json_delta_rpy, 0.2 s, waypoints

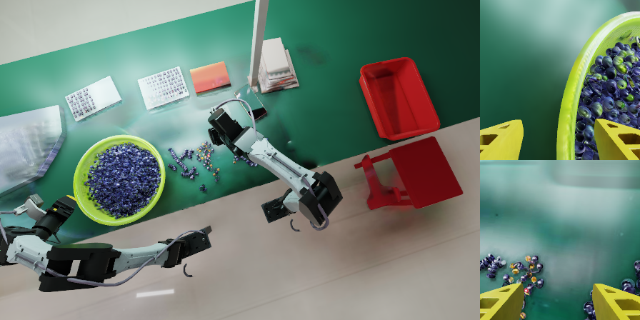R 354 -78 164, 56 16 -81, 6 -99 -15, 48. L 312 545 123, 66 -20 -72, 22 -87 44, 49. Camera 65 -40 956, 19 -8 -98, -37 -93 0

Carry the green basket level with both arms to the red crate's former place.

{"right": {"position": {"x": 10.0, "y": 40.6, "z": 4.0}, "rotation": {"roll": 2.9, "pitch": -0.4, "yaw": -0.9}}, "left": {"position": {"x": 1.1, "y": -0.7, "z": 13.2}, "rotation": {"roll": 1.1, "pitch": -2.4, "yaw": -0.6}, "grip": 0.51}}
